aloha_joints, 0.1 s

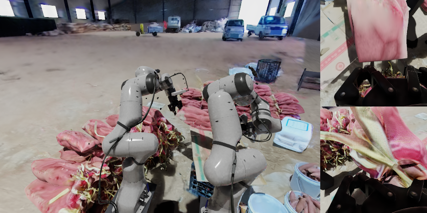R joints 34 36 -64 -128 84 84 44, 510 -235 195, 22 84 -49, 89 -38 -25, 89. L joints 19 41 -26 -79 -11 100 -59, 642 113 227, -31 -45 -84, -84 54 1, 62. Camera -520 -73 883, 86 25 -45, 28 -96 0
[0.339, 0.722, -0.458, -1.381, -0.194, 1.739, -1.024, 0.69, 0.594, 0.624, -1.112, -2.230, 1.462, 1.459, 0.772, 1.00]

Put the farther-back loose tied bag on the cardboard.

[0.300, 0.710, -0.492, -1.438, -0.265, 1.809, -1.102, 0.69, 0.460, 0.690, -1.022, -2.086, 1.466, 1.317, 0.799, 1.00]
